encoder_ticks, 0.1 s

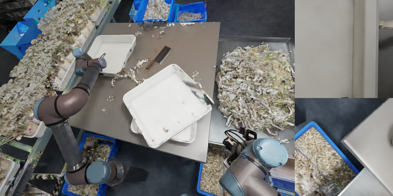R joints 69 -112 120 -99 -82 12, 373 -267 252, 8 12 -99, 53 84 14, 55. L joints 120 -46 67 -117 -93 -70, 622 808 86, 12 2 -99, -97 -19 -12, 11. Camera 196 -136 1058, 31 40 -86, 44 -86 -24
2829,772,3414,922,1117,2180,55,3416,1522,2809,715,992,1246,11

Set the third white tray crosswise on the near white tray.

2829,772,3414,922,1117,2180,55,3416,1516,2806,719,992,1246,0
